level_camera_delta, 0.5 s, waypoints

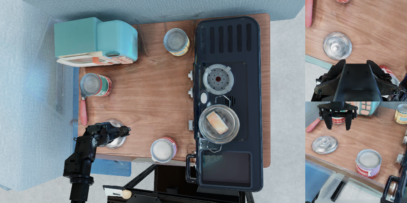R -290 648 -78, -1 100 0, 93 1 37, 41. Camera 749, -28 96 2, 96 28 0

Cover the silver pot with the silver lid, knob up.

R437542490502503502501
